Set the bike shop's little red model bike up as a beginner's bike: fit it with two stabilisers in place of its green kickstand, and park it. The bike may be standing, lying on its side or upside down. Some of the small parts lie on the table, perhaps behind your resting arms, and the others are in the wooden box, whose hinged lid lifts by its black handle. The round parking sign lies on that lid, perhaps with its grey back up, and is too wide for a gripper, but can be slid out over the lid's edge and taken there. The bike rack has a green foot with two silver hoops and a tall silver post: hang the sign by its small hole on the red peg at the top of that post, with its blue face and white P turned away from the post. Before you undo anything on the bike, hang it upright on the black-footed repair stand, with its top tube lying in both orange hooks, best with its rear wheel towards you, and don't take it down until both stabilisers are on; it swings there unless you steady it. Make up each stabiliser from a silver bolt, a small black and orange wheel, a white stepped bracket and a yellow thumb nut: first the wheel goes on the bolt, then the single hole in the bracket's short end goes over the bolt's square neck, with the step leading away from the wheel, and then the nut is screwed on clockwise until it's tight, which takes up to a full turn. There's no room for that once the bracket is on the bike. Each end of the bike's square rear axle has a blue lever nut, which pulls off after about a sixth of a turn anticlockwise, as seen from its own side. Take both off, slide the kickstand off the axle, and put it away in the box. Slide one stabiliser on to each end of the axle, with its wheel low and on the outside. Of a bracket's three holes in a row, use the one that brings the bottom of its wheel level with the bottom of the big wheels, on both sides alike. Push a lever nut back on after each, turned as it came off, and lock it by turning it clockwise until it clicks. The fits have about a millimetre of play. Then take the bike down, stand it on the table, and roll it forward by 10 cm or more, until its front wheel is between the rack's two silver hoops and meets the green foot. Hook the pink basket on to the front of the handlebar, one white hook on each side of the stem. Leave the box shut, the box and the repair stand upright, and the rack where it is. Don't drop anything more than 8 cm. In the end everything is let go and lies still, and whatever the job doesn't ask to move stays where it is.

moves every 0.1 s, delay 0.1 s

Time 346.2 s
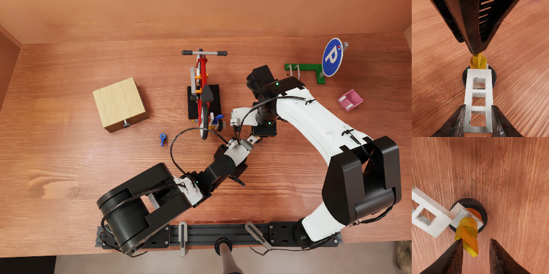C572 R541678318498600503504497600023 L531682305563541566572500431022

R504513493496501498500
R504513493496501498500
R504513493496501498500
R504512493496501498500
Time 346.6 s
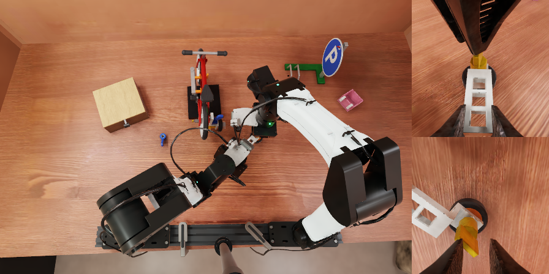C572 R541678318498600503505497600023 L531682305564541566572500431022

R503512493496501498500
R503512494496501498500
R503513494496500498500
R503512494496500498500
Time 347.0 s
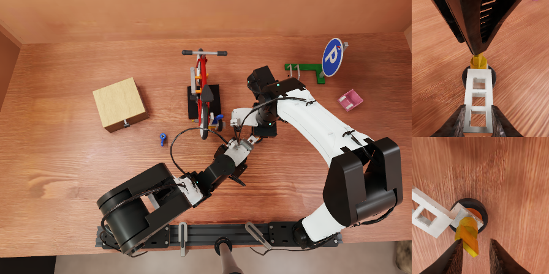C572 R541678318498600503505497600023 L531682305564541566572500431022

R503512494496500498500
R503512494496500498500
R503512494496500498500
R503503496497500498512
R502493498498500499512
R503494496497500498506
R503494495497500498500
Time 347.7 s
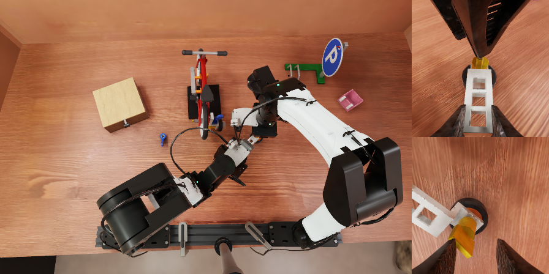C572 R542678317499600502506498600034 L531682305564541565572500430022

R501494499
R500494501
R500494503
R500494503
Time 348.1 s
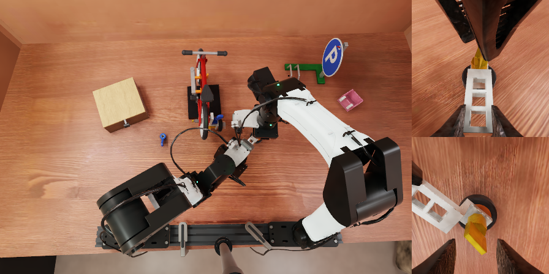C572 R542678315499600500506500600034 L531682305564541565572500430022

R500494503
R500494503
R499494504
R499495504
R500497503
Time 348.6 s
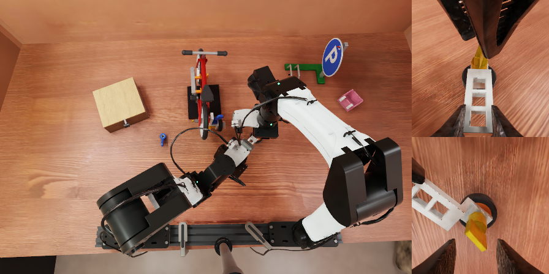C572 R542677316500600500506500600034 L531682305564541565572500430022

R500498502
hold
hold
hold
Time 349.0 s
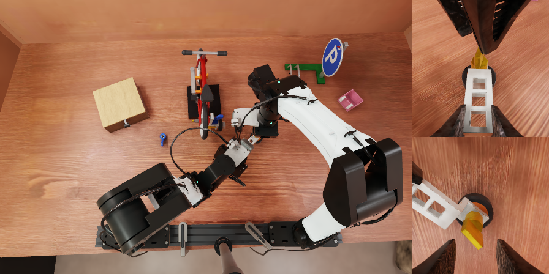C572 R542677316499600500506500600034 L531682305564541566572500430022

hold
R499506496499491500500
R499511492498483500500
R499516492498484499500
R501521492497488499500
R501519493497493499500
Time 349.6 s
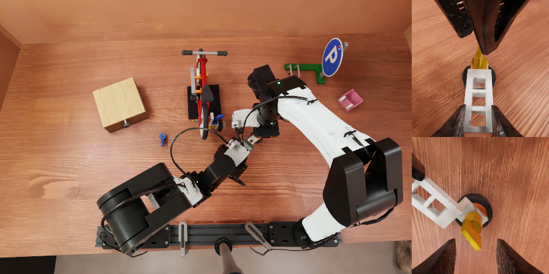C572 R542677317499600501497499600034 L531682305564541566572500430022

R500517494498495499500
R500515494498496499500
R501514492497496499500
R502513490496496499500
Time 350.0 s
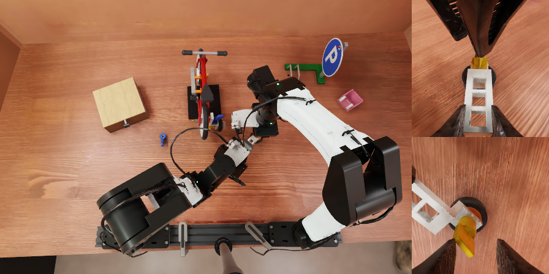C572 R541678318499600503495497600034 L531682305564541566572500430022

R501513490496496499500
R502513490496497499500
R502513490496497499500
R501511493497497499500
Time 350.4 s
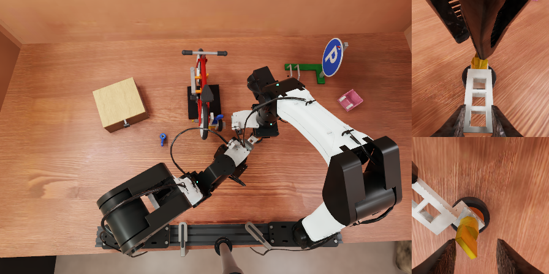C572 R542680316499600501494499600034 L531682305564541566572500430022

R500507496
R499503498
hold
hold
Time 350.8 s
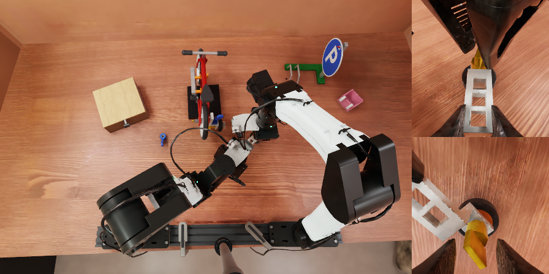C572 R542682315500600500492500600034 L531682305564541566572500430022

R499500499500500500472
R499500499500500500472
R500500500500500500488
hold
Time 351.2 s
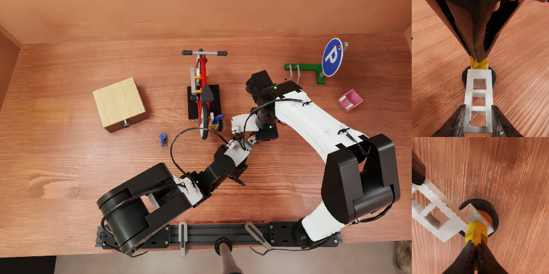C572 R542682315500600500491500600005 L531682305564541565572500430022

hold
hold
R500500500500501500506
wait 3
R503500501500521502500
R506500502500541505500
R503501501500558504500
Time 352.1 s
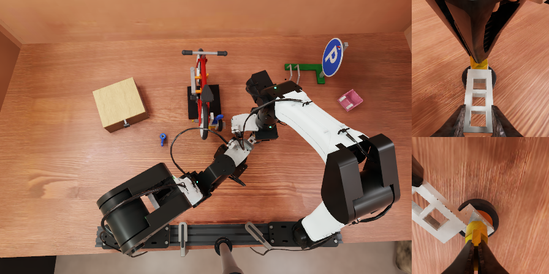C572 R542682315499600500503500600006 L531682305564541565572500430022

R501502500500567502500
R500502499500571501500
R500503499500572501500
R501502499501572501500
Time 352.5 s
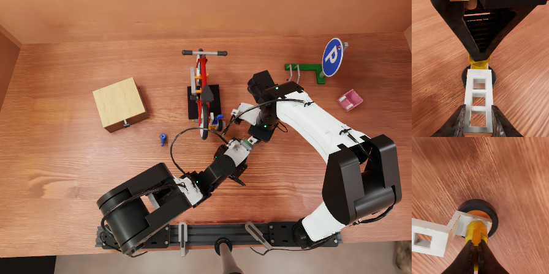C572 R542682316498600501563501578006 L531682305564541565572500430022

R500502499501570501500
R501502499500563500500
R501502498500556500500
R501501499500543501500
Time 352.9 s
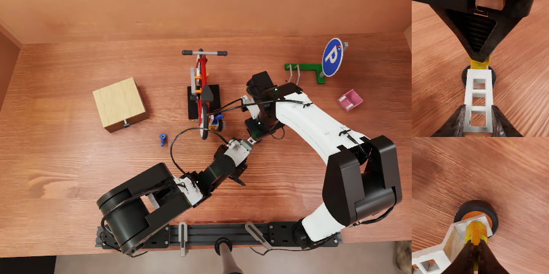C572 R542682316500600502595500532006 L531682305564541566572500430022

R501501499500533501500
R500501499500524501500
R500501499500519501500
R500501499500516501500
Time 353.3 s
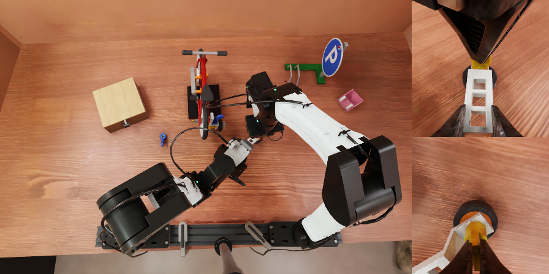C572 R542682315500600502599499517008 L531682306563541566572500430022

R500501499500514501500
R500501499500514501500
R500501499500513501500
R500501499500512500500
